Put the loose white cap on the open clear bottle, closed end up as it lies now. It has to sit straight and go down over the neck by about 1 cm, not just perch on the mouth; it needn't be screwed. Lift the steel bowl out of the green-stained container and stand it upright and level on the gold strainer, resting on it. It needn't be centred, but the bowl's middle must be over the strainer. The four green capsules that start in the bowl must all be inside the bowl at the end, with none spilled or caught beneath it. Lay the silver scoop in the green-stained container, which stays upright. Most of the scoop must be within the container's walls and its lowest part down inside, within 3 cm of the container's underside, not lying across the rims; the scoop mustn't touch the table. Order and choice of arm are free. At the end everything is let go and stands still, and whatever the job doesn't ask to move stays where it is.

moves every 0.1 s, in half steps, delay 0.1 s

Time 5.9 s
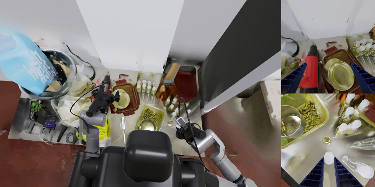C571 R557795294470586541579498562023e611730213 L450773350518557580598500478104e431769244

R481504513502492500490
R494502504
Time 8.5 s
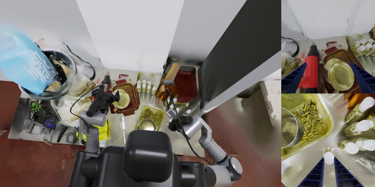C571 R549803303474592530575500566023e604743234 L450773350518557580598500478104e431769244

R500500500500500500524 L531508478491520509460
R500500500500500500520 L554510465487534515460e440484530
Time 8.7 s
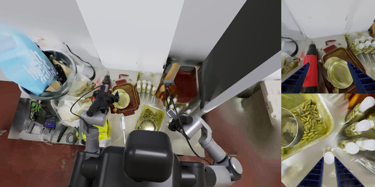C571 R549803303474592530575500566034e604743234 L452774349520560578596502473080e430768245

L567514456483542521460e429476548
R500480500 L578518447480548527470
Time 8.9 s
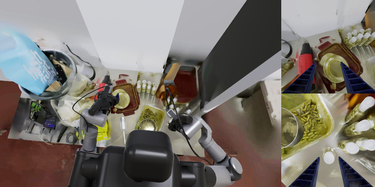C571 R549803303474592530575500566045e604743234 L458775344527565571592505461050e425767249

R500458500 L586518443478552527485
R500430504500506498500 L588520443478556527500e480464587
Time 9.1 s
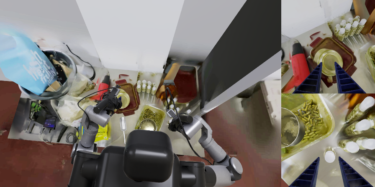C571 R549801303473592529575501566046e605743235 L467777338532573560583510445030e421764255

R502414504498512496500 L586520445478554527500e486456595
R509418511498518496500 L580522443478554529500
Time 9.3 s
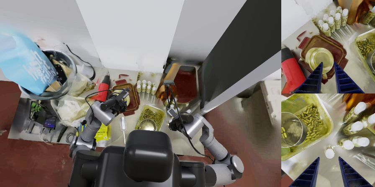C571 R549794302475593529577501563046e606741238 L476779332536581547569512428028e420761264

R519430515496522494500e518450557 L584520443476554527500
R548448527492524494500e531434544 L584522445476554527500
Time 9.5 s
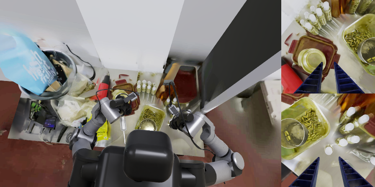C571 R550786303479593529582501557046e607738243 L484782326535588533552511415028e421756274

R576460539493524492500 L577526449478554529500e540430597
R585476543492526494500 L569540450480550527500e555444574
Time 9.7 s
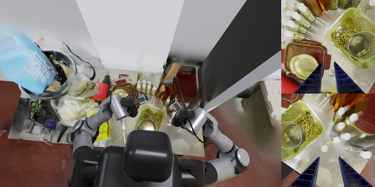C571 R556781306483595527586501550046e609732247 L493784319532593518533507406028e425751283

R582484541492524496500e523444509 L565550456482544525500
R564490530494520496500e524442507 L559560458489526515500
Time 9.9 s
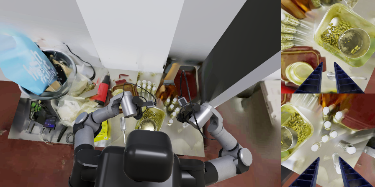C571 R566779311488596525591501541046e612726249 L502790313524597504512501401028e433746290

R547492523496514496500 L550566465496506506500e530500504
R517498509 L532558474e506494504
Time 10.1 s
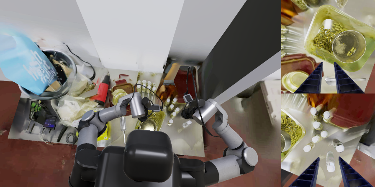C571 R570778313490596525593500536046e613722249 L507795311522597502509500400028e437745291

R508500502 L517542485
Re508476499 L506520494
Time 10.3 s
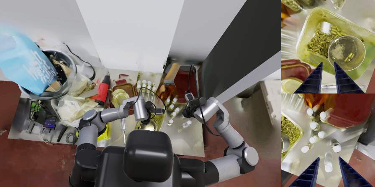C571 R572778314491596525594500535046e614721250 L509800308522598501509499400028e437745291

Re508476499 L502508496
hold
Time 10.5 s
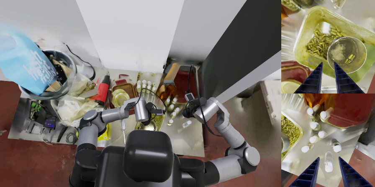C571 R572778314491597525594500535046e614720250 L510801308521598501509500400028e438745291

hold
hold
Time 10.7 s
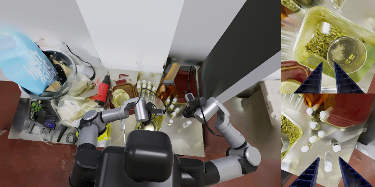C571 R572778314491597524594500535046e614719250 L510802308521598501509500400028e438745291

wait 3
L500518502
L502534504
L500552502
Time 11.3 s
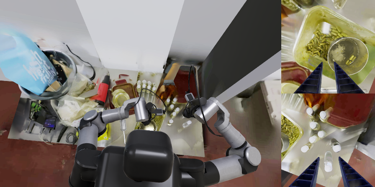C571 R572778314491597524594500535046e614719250 L510804308522598502509500400028e438746290

L500560500e492500499
L498550498e492496501
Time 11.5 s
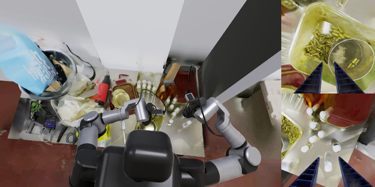C571 R572778314491597524594500535046e614719250 L511809308522598501509499400028e437747289

L494536504
L498516504
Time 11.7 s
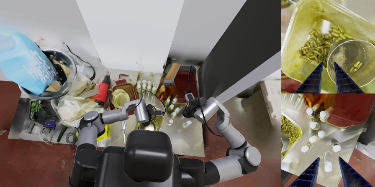C571 R572778314491597524594500535046e614719250 L511814308522598501509499400028e437747290

L498506500
hold
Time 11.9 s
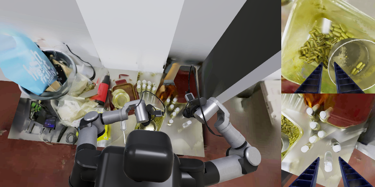C571 R572778314491597524594500535046e614719250 L510816308521598501509499400028e437747289

hold
L500498500502502500472
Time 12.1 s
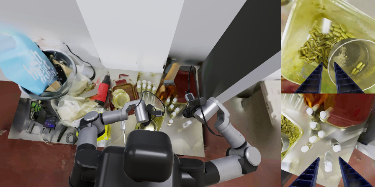C571 R572778314491597524594500535046e614719250 L510816308521598501509499400028e437747289

L500498500502502500472
L500500500500502500486
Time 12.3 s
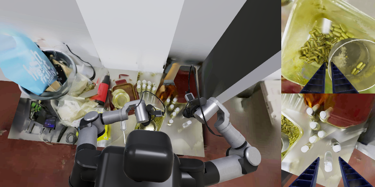C571 R572778314491597524594500535046e614719250 L510816308521598502509500400008e437747289

hold
hold
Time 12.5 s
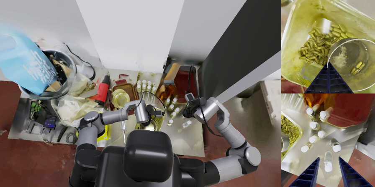C571 R572778314491597524594500535046e614719250 L510816308521598502508500400002e437747289

hold
L500478500
L500454500
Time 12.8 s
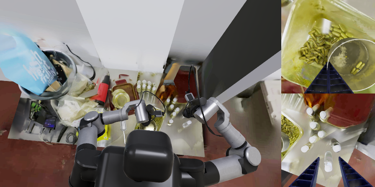C571 R572778314491597524594500535046e614719250 L510815308521598501508499400002e437747290

L504426504
L502416504
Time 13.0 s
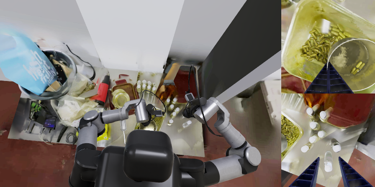C571 R572778314491597524594500535046e614719250 L510810308521598501508499400002e437745291

L504428504
L504446502e494458530
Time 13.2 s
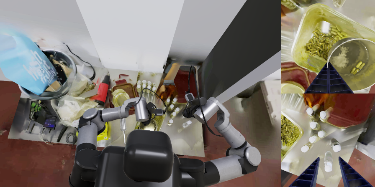C571 R572778314491597524594500535046e614719250 L510802308521598501508499400002e437742293

L502472502e493466524
L500490506
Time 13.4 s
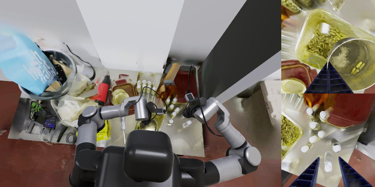C571 R572778314491597524594500535046e614719250 L510798308521598501509499400002e437739295

hold
hold
